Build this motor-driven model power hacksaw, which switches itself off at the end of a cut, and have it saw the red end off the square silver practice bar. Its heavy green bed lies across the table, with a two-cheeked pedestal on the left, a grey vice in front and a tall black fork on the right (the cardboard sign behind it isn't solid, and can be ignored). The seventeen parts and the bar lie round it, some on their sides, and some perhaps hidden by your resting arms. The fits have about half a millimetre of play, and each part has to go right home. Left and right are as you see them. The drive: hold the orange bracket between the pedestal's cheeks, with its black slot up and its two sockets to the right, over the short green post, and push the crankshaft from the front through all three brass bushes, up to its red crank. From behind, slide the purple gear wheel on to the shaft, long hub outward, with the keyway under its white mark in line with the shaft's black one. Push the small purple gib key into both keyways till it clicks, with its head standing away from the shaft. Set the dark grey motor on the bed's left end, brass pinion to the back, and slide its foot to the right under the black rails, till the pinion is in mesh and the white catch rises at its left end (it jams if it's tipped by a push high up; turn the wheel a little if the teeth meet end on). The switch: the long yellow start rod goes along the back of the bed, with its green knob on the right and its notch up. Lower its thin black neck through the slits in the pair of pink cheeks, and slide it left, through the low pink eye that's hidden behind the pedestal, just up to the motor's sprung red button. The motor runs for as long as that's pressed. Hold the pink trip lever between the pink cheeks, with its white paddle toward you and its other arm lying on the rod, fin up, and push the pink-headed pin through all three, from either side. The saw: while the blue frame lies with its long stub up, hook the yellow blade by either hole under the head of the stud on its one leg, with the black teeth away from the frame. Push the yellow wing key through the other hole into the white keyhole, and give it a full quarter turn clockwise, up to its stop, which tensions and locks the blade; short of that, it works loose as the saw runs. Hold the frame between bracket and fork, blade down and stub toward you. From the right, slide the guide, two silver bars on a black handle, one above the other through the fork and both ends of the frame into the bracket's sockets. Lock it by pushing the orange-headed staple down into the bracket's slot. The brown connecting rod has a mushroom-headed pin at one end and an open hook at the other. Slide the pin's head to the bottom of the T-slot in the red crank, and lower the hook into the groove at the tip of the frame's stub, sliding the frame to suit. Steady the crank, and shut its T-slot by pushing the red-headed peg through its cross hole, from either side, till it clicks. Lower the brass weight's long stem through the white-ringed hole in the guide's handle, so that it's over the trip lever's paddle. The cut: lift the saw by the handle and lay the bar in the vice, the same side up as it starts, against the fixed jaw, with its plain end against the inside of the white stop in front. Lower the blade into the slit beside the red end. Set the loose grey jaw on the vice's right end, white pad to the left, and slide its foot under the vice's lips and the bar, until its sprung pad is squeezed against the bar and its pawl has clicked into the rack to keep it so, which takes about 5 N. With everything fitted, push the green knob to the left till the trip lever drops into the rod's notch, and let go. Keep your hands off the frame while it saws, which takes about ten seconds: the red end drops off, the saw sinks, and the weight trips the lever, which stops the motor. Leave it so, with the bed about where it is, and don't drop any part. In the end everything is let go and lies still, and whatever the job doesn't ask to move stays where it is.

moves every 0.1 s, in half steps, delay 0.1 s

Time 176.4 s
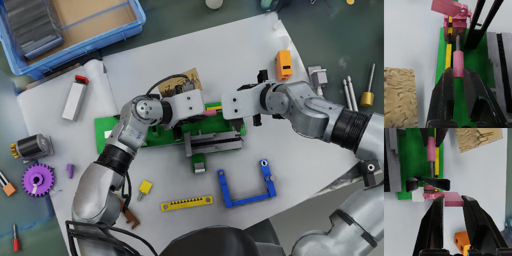C580 R520683299462589526486467593019e569621262 L504696293575564513517500401011e455654244

L508498502
L508498502
L505496504
L508496502
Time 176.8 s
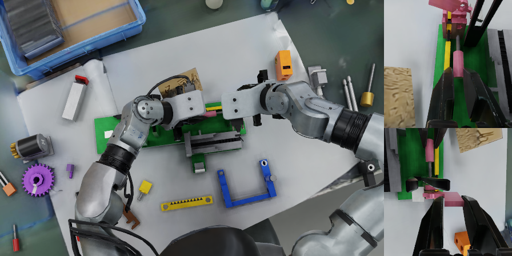C580 R520683299462589526486467593019e569621262 L504697293575565512516500401011e456654245

L508498502502504501490
L507494504
L505492504
L505488506
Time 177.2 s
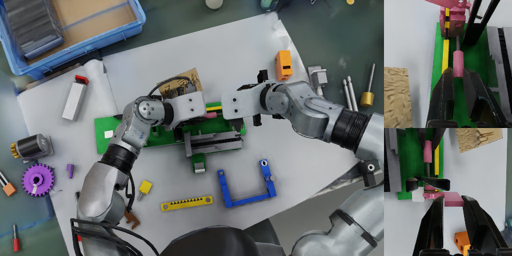C580 R520683299462589526486467593019e569621262 L504699293575566510514499401011e457655245

L507488506
L507488506
L505488506
L507488506
L507488506
L507488506
L505488506
L505488506
L507488506
L507488506
L505488506
L505488506
L507488506
L505488506
L505488506
L505488506
L505488506
L507488506
L505488504
L505488504
L505490504
L505490506
